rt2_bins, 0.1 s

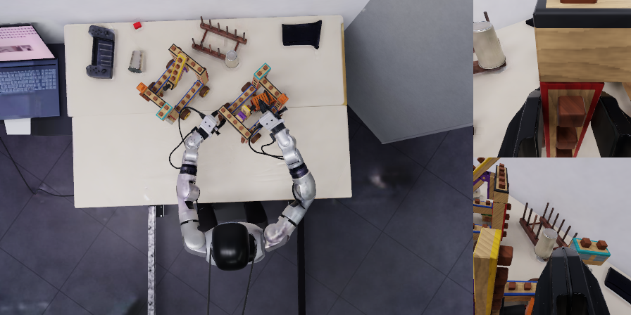R 487 -133 277, 88 44 -17, 47 -81 35, 0. L 480 6 138, 63 -74 -24, -76 -65 1, 31. Camera 240 -24 1505, 5 -1 -100, -9 -100 0

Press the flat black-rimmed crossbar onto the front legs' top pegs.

0 128 130 120 140 140 128 255 128 128 128 128 128 128 255
